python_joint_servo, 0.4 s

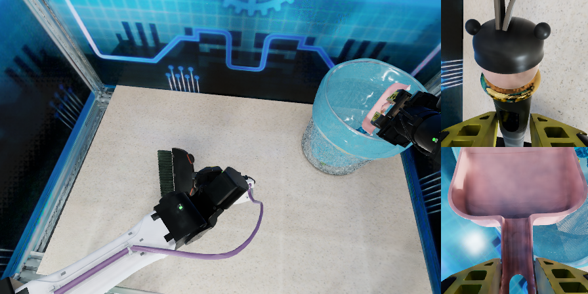R joints -1 111 127 -55 -2 112, 520 -308 347, 78 3 -62, -58 39 -72, 24. L joints -44 104 84 -37 -28 42, 380 44 167, 67 1 -74, -72 -20 -66, 23. Camera 174 -8 763, 45 7 -89, 13 -99 -1
right.servo_j([-0.014, 1.932, 2.225, -0.960, -0.032, 1.953])
right.gripper.move(0.024)
left.servo_j([-0.776, 1.813, 1.472, -0.652, -0.493, 0.728])
left.gripper.move(0.023)

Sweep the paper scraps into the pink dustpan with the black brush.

right.servo_j([-0.010, 1.929, 2.216, -0.954, -0.018, 1.295])
right.gripper.move(0.000)
left.gripper.move(0.000)
